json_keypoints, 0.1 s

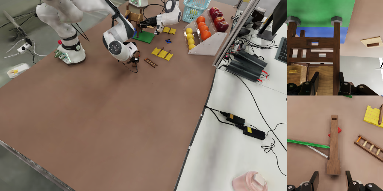R 424 -398 65, -6 61 -79, 93 32 17, 48. L 275 -25 132, -90 -10 -42, 11 -99 0, 37. Camera 861 -1141 862, -23 53 -82, 88 47 6
{"right": {"points": [431.9, -470.4, 160.0, 392.8, -408.5, 59.0, 456.1, -386.7, 70.8]}, "left": {"points": [383.2, -12.8, 182.5, 278.1, -53.0, 132.1, 271.8, 4.0, 132.2]}}

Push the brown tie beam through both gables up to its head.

{"right": {"points": [429.7, -442.5, 144.3, 390.9, -381.5, 42.7, 454.8, -360.6, 53.6]}, "left": {"points": [383.4, -12.9, 182.2, 277.4, -47.0, 132.1, 272.5, -2.0, 132.2]}}
